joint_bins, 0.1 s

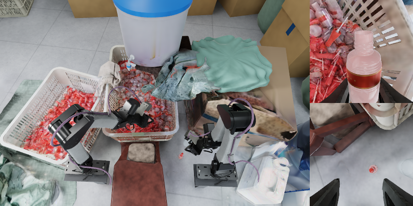R joints 7 113 10 24 -32 -46, 160 -216 272, 11 55 -83, 84 -50 -22, 48. L joints -41 97 39 14 20 -17, 260 20 414, 28 -70 -66, -62 -66 43, 29. Camera -164 -1 1324, 50 0 -86, 3 -100 2

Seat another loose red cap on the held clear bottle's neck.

130 113 129 114 131 130 138 124 122 125 127 132 129 0
